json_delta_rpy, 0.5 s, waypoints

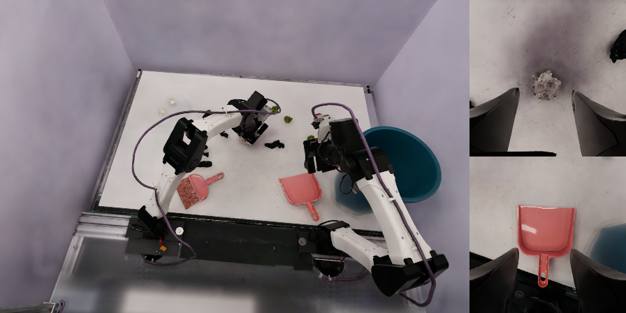R 219 -220 215, 54 22 -82, 35 -94 -2, 56. L 405 2 30, 30 -22 -93, -61 -79 -1, 60. Camera -161 19 947, 46 3 -89, 8 -100 1

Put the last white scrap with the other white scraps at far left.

{"right": {"position": {"x": 0.0, "y": 0.2, "z": 0.6}, "rotation": {"roll": 0.0, "pitch": -0.1, "yaw": -0.2}, "grip": 0.68}, "left": {"position": {"x": 6.3, "y": -3.5, "z": -2.0}, "rotation": {"roll": -1.6, "pitch": -1.9, "yaw": 0.5}, "grip": 0.70}}
